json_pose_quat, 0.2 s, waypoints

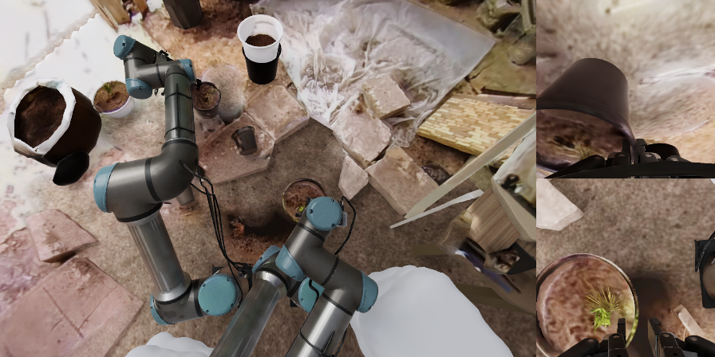R 227 -130 215, 8 -2 -100, -99 8 -8, 26. L 806 295 168, 18 -55 -81, 95 32 0, 8. Camera 107 1 1095, 29 0 -96, 0 -100 0
{"right": {"position": [0.227, -0.130, 0.215], "rotation": [0.022, -0.676, 0.735, -0.032], "gripper": 0.026}, "left": {"position": [0.806, 0.295, 0.168], "rotation": [0.248, 0.555, 0.773, -0.180], "gripper": 0.008}}

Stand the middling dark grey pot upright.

{"right": {"position": [0.228, -0.131, 0.234], "gripper": 0.067}, "left": {"position": [0.810, 0.297, 0.160], "rotation": [0.232, 0.548, 0.778, -0.203], "gripper": 0.000}}
